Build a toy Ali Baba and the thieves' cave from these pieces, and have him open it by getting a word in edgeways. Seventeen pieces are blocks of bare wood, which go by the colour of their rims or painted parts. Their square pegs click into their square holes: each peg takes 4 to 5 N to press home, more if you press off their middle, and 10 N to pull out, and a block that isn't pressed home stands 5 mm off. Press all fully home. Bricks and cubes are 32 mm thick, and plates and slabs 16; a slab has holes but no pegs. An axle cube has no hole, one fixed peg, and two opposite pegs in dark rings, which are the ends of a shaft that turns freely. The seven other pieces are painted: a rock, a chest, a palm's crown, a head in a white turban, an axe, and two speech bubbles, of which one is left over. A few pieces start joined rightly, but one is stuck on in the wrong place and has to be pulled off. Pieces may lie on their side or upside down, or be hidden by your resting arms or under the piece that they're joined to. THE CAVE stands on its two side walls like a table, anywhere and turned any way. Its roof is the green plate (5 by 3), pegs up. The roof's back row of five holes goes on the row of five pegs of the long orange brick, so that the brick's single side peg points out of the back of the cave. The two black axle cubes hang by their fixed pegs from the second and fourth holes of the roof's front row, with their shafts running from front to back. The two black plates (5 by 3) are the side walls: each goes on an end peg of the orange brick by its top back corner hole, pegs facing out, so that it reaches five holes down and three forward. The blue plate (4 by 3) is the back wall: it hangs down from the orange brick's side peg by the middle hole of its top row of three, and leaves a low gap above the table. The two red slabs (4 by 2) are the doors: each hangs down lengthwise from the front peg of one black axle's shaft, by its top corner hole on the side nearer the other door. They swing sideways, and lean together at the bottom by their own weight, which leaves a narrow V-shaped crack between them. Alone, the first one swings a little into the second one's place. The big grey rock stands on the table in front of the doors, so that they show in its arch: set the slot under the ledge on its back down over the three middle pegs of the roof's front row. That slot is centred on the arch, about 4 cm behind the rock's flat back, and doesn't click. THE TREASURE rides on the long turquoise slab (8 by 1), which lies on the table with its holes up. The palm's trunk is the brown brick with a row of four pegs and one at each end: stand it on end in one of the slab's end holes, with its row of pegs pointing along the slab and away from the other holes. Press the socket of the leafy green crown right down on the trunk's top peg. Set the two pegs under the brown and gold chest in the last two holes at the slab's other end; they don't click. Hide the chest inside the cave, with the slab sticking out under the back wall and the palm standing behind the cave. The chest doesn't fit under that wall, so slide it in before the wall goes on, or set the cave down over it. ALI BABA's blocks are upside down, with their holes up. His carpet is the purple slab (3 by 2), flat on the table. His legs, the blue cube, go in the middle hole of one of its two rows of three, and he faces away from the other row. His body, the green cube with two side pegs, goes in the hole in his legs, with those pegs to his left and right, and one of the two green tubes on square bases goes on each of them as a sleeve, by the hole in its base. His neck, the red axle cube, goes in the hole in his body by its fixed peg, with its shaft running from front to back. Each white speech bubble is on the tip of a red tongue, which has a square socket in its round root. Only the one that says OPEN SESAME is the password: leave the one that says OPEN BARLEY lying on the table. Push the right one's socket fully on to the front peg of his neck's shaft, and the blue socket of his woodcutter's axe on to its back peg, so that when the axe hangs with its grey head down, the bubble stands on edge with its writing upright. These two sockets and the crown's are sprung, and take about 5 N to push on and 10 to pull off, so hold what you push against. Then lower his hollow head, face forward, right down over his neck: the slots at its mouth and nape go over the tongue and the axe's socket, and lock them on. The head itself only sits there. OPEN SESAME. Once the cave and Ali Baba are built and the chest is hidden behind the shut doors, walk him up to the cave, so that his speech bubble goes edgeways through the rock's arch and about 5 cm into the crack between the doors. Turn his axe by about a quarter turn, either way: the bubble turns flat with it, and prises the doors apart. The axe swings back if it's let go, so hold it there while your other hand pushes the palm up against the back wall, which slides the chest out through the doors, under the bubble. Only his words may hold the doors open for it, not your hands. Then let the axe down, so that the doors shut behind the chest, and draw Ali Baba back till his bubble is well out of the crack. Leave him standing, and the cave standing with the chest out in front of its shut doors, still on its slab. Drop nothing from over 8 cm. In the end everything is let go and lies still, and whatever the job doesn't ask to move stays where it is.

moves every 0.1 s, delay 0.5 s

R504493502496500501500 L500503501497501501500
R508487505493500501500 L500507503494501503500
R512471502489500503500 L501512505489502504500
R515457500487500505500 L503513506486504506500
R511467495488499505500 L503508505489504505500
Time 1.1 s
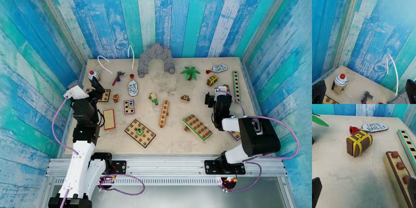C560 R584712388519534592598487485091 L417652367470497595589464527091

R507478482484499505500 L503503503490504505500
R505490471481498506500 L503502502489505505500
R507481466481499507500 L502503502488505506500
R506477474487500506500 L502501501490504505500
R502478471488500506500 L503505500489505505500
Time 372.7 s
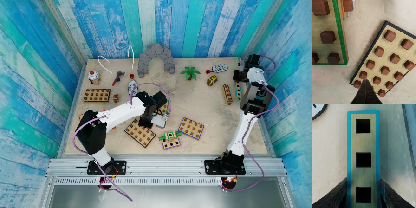C560 R629729429507587549599500486031 L482715342493600507479505402000

R466432491506487498490
R457429484505483498490
R463437486505486498490
R455435481505482498490
R449438476504479498490
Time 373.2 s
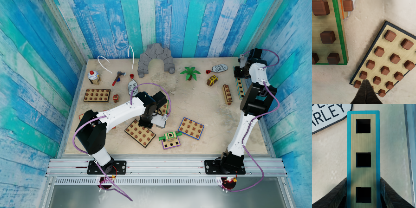C560 R622716426503588548600499495031 L482715342493600507479505402000

R447445471503477498490
R446451469502477499490
R452459469502479499490
R455468469501479499490
R455472467501479500490
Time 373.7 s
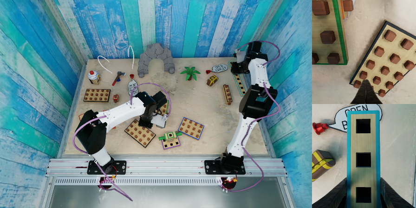C560 R611703422496587549599498511031 L482715342493600507479505402000

R459474470501481500490
R458474469502479500490
R457475469503478500490
R462478471503481501490
R460481470503480501490
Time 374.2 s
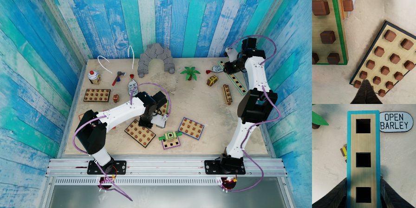C560 R595693415485588546593496537031 L482715342493600507479505402000

R459484468503478501490
R465485472503481501490
R463488471503480502490
R462491471503478502490
R467491473503481502490
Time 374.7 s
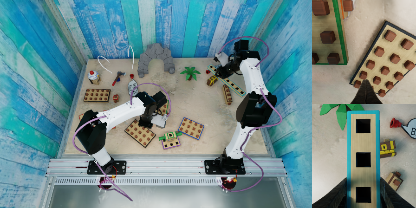C560 R581691406476588540581497558031 L482715342493600507479505402000

R466494475504480502490
R466498474505479503490
R469497477505481503490
R469501480506481504490
R470504483507481504490
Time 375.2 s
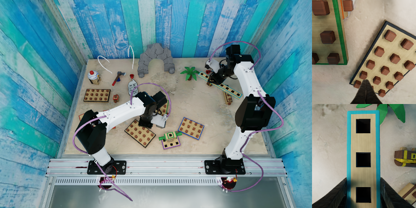C560 R568695397466589529563499578031 L482715342493600507479505402000

R470508482507481504490
R470511484507482504490
R472513486507483505490
R476511489507485505490
R479512491506487505490
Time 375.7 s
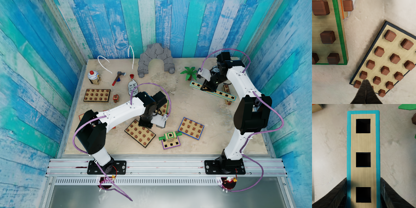C560 R559704389459589518545502590031 L482715342493600507479505402000

R481512493505489504490
R482514493504490504490
R486508495503493504490
R488509495502494504490
R489507495501495503490
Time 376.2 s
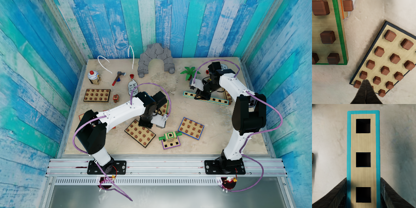C560 R551715384455589511528502596031 L482715342493600507479505402000

R489508493500495503490
R489508493500496503490
R490505493500496503490
R491504493500497503490
R490504494500497503490
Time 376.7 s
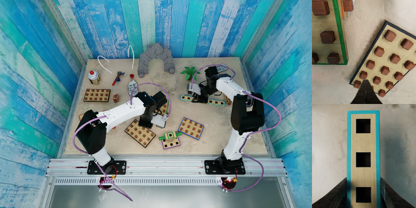C560 R548721382453587511519499598031 L482715342493600507479505402000

R490505492499497503490
R490504493499497503490
R491501493499497503490
R492498494499498503490
R492497494499498503490
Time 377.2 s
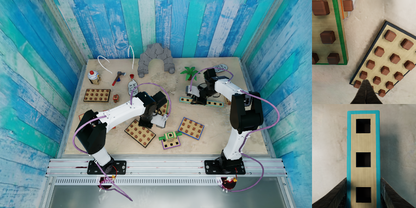C560 R548725382452587510517498599031 L482715342493600507479505402000

R492497493499498503490
R493497493499498503490
R493497493498498503490
R493496493498498503490
R493496493498498502490
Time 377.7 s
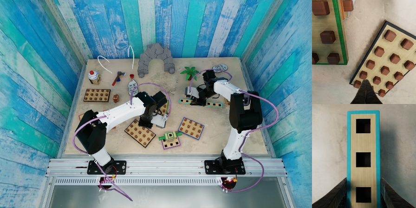C560 R547727382452587509516498599031 L482715342493600507479505402000

R493496493499499502490
R493495494499499502490
R493495493499499502490
R493495493499499502490
R493495493499499502490
R494495493499499502490
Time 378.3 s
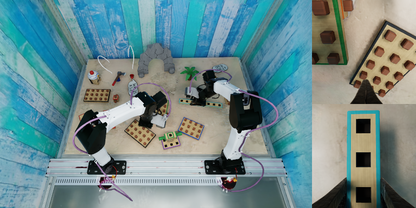C560 R547728382452587509515498599031 L482715342493600507479505402000

R494495493499499502490
R494494495
R495494496
R495494496
R495494496
R495494496
R495494496
R496494496
R497494497
R499494498
R499494499
R500494499
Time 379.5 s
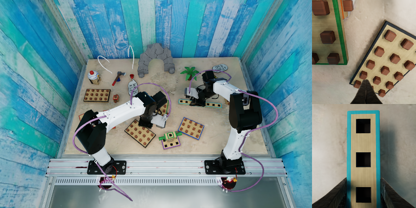C560 R546728381451587508514499599031 L482715342493600507479505402000

R500494499
R500494499
R500494499
R500494499
R500494500
R500495500
R500497500
R500498499
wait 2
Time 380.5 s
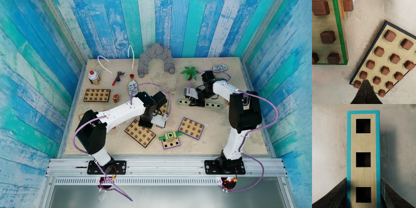C560 R545727380450586508514499599031 L482715342493600507479505402000

hold
hold
hold
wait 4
R500503499
R500506499
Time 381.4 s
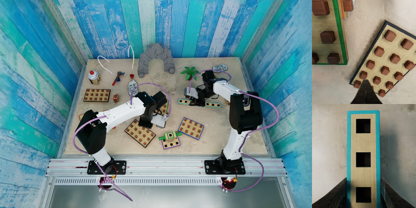C560 R545726380450586509514498599031 L482715342493600507479505402000

R500507499
R500509501
R500510503500500501490
R500510504
R500512505
R500515505
R501516505
R501517506
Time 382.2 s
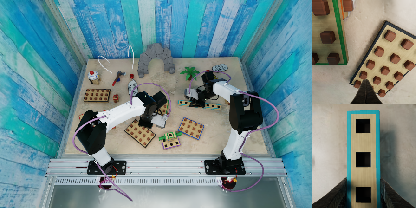C560 R545728379450587507514501599031 L482715342493600507479505402000

R501519506
R501521505
R501522504
R501521504
R501519505
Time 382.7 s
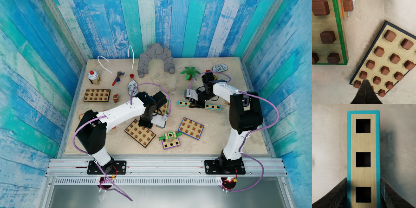C560 R545729378450586507514500599031 L482715342493600507479505402000

R501517505
R501516505
R501515504
R501514503
R501514503
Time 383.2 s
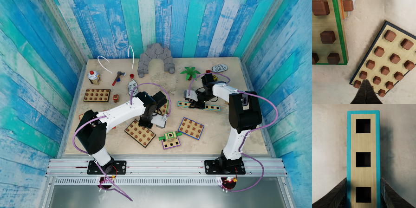C560 R545731379449586508514500599031 L482715342493600507479505402000

R501514503
R501514503
R501514503
R501514503
R501514503
R501514503
R501512503
R501507502
R501503502
R501503502
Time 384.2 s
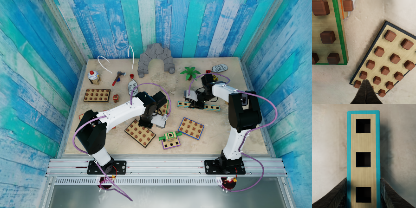C560 R545732379449586508514499599031 L482715342493600507479505402000

R501503502
R501503502
R501503502
R501503502
R501503502
R500500500
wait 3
R500500500500500500525
R500500500500500500525
R500500500500500500522
R501498498
R501499497
R501499497
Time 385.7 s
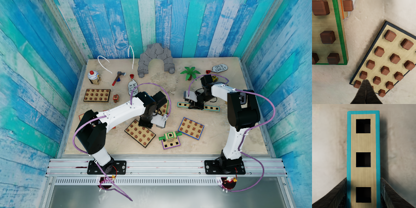C560 R545734379450586507514500599032 L482715342493600507479505402000

R501499497
R501499497
R501499497
R501499497
R501499497
R501499497
R501499498
R501499498
R501499498
R501499498
R501499498
R501499498
R501499498
R501499498
R501499498
R501499498
R501499498
R500499498
R500499498
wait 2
R506490499
R511481498
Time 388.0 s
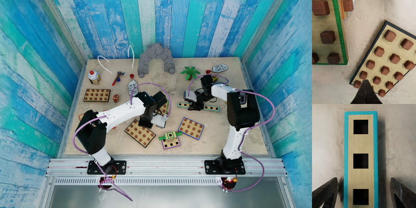C560 R545735380449586507514500599055 L482715342493600507479505402000

R516471497
R519462502
R517453507506501500500
R514448511507502501500
R516440509509506501500
R520434507509510501500
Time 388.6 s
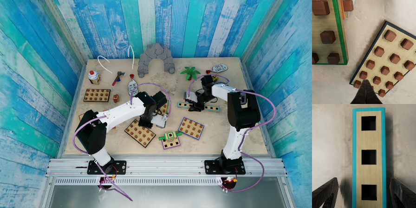C560 R546734377450586504514504599055 L482715342493600507479505402000

R526430503511516502500
R529429501512521502500
R531439499511524503500
R531450498510526503500
R530467498509527504500
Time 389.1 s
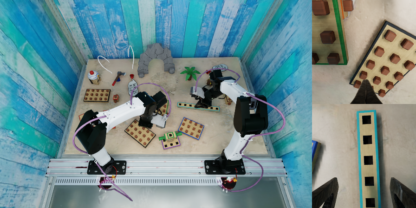C560 R553719377450586509519501598055 L482715342493600507479505402000

R530477500508528504500
R531483506510528504500
R534483514514528504500
R535486520516529504500
R536487524517529504500
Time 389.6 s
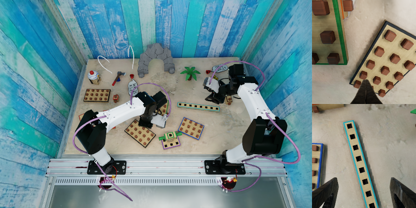C560 R565696374453582533543489589055 L482715342493600507479505402000

R537490528518529504500
R540491530520529504500
R542494533521529504500
R544494535522528504500
R545496538523527504500
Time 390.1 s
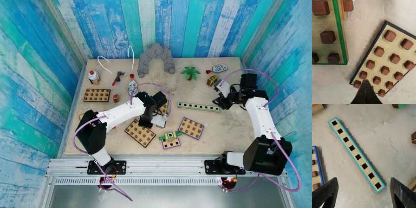C560 R575695369461577549571491570055 L482715342493600507479505402000

R545497539523527503500
R537492536521521501500
R536496535520519501500
R538499535520519501500
R536502532518518500500
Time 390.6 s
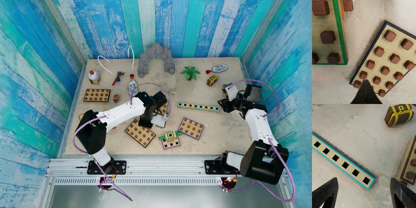C560 R586703371474570566590494542055 L482715342493600507479505402000

R533503531517516499500
R531497531517514498500
R530496529517513497500
R525488525515510496500
R522487523515509496500
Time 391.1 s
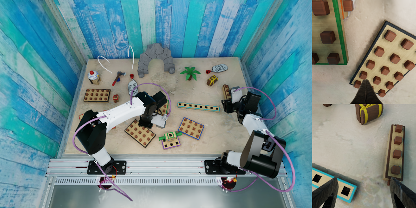C560 R595714376485562577598499520055 L482715342493600507479505402000

R520486522514508495500
R519492519512508496500
R519492518511507496500
R518488518511506496500
R518487517511506495500
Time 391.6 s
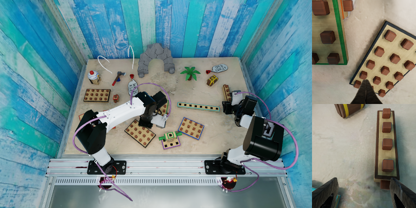C560 R600723380491559580600503509055 L482715342493600507479505402000

R516488516510506495500
R516491515509506496500
R515493514508506496500
R514493512507506497500
R513493510506506497500
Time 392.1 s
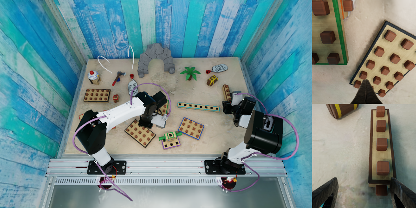C560 R602727382493557582600503506055 L482715342493600507479505402000

R513494509505505497500
R512494508505505497500
R512494508505505497500
R512494508505505497500
R512494508505505497500
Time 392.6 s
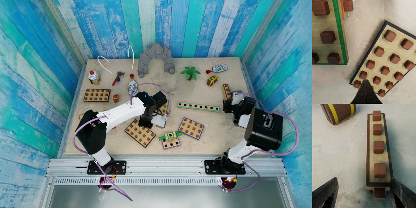C560 R603726384494553585600502505055 L482715342493600507479505402000

R512494508505505497500
R512494508504505497500
R512494508504505497500
R512494508504505497500
R512494508504505497500
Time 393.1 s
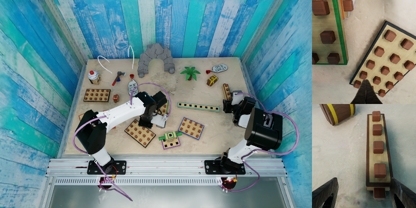C560 R603726384495553585600502505055 L482715342493600507479505402000

R512494508504505497500
R512494508504505497500
R511494507504504498500
R509493506504504498500
R506493505503502499500
R504493505503501499500
R503493505503500499500
R503492505503500498500
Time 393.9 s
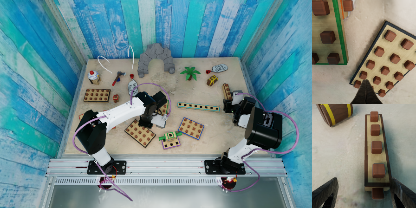C560 R605726385497552585600501503055 L482715342493600507479505402000

R503491505504500498500
R502491505504500498500
R502491505504500498500
R502491505504500499500
R502491505504500499500
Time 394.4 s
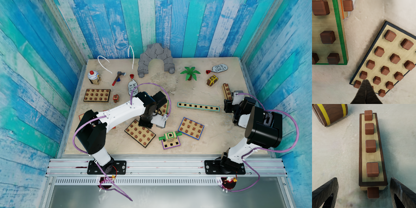C560 R606727385499552585600501501055 L482715342493600507479505402000

R501491505504500499500
R504493513504498498500
R506496521504497498500
R507497529505496498500
R507492533507496497500
R504489532508496496500
R501488530508496496500
R501486524508497496500
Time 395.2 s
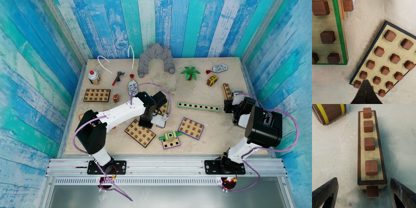C560 R606730385499555584600502500055 L482715342493600507479505402000

R500486523508497496500
R498486523508497497500
R497486522508497497500
R496487520507497497500
R496489519506497497500
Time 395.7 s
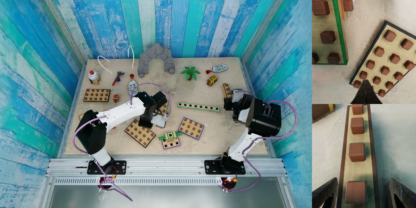C560 R609734392499555583600502500055 L482715342493600507479505402000

R496489518506497498500
R496490518505498498500
R496491517505498498500
R496492517505498498500
R496493516504498498500
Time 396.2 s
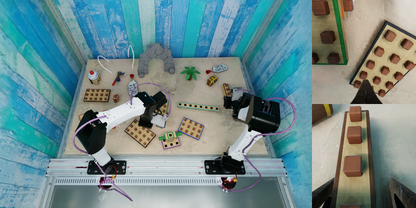C560 R609734395498554584600501501055 L482715342493600507479505402000

R495493514504498499500
R495493512503498499500
R495493510503498499500
R495493509503498499500
R495493509503498499500
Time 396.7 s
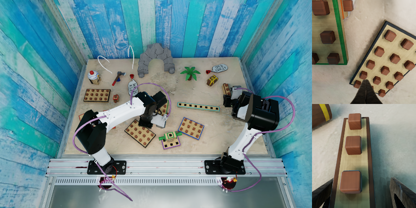C560 R609734398499552585600500501055 L482715342493600507479505402000

R495493509503498499500
R495493509503498499500
R495493509503498499500
R496493508503498499500
R498493506503499499500
R500494505
R500494504
R501494504
R501493504
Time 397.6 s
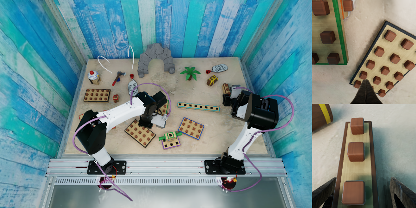C560 R608734400498551586600500503055 L482715342493600507479505402000

R501493504
R501493504
R501493504
R501493504
R501493504
R501494504
R500496502
R500497501
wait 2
R499499500500499500460
R500499500500500500460
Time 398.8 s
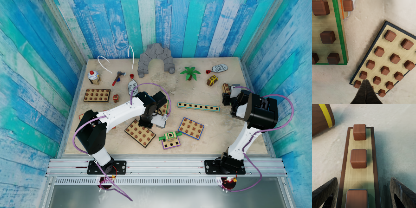C560 R608733401498550587600499503055 L482715342493600507479505402000

R500499500500500500464
R500499500500500500469
R500499500500500500469
R500499500500500500469
hold
